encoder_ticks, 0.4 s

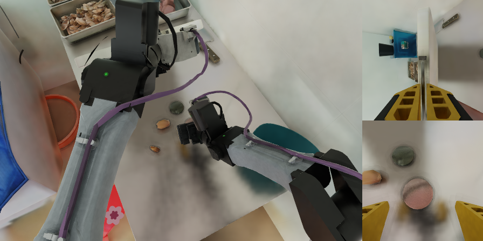R joints 29 112 67 -6 13 14, 440 -26 48, 64 11 -76, 17 -98 1, 93. L joints -19 104 116 -43 -8 70, 498 86 360, 85 -14 -51, -53 -18 -83, 4. Camera 90 68 750, 47 -5 -88, -11 -99 0
2380,3323,2814,1978,2191,2213,93,1836,3234,3368,1563,1956,2845,4

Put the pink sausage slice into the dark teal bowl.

2380,3379,2845,2000,2190,2213,93,1834,3233,3364,1605,1964,2838,0
